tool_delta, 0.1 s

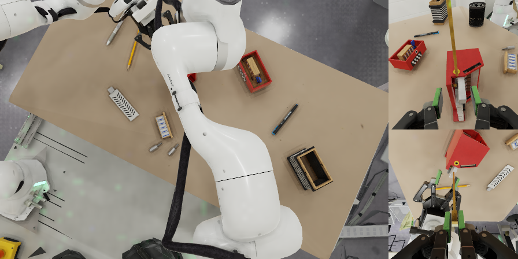R -56 909 368, -32 94 11, -34 0 -94, 9. L -79 1062 394, 61 42 -67, -75 2 -66, 42. Camera 1181, 0 99 13, 100 0 0

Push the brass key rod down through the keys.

R500500500500500500492 L499496510500497499499
